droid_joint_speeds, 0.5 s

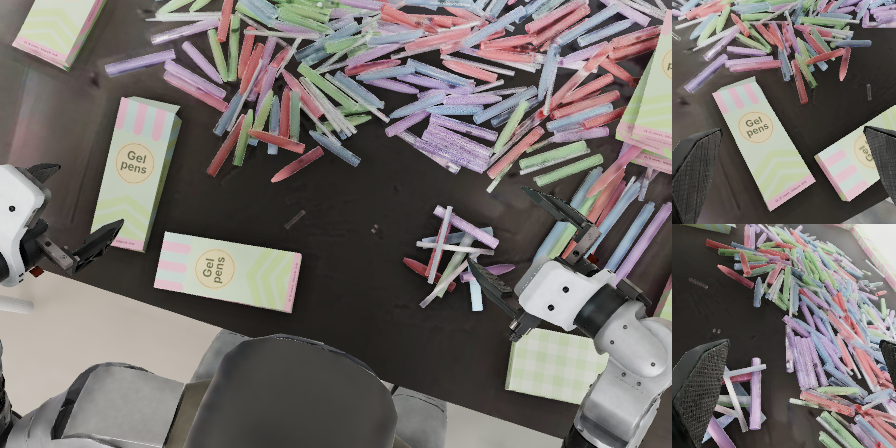R joints -11 -29 -20 -25 5 12 79, 257 -117 157, 44 83 -34, 86 -28 42, 82. L joints 23 39 71 -47 -19 72 -80, 163 275 160, 73 -33 -59, -36 -93 6, 82. Camera 92 -3 951, 15 5 -99, 32 -95 0

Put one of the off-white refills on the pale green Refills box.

[-0.67, -0.16, 0.95, 0.22, -0.51, -0.58, 0.12, 0.00, 0.00, 0.00, 0.00, 0.00, 0.00, 0.00, 0.00, 0.00]
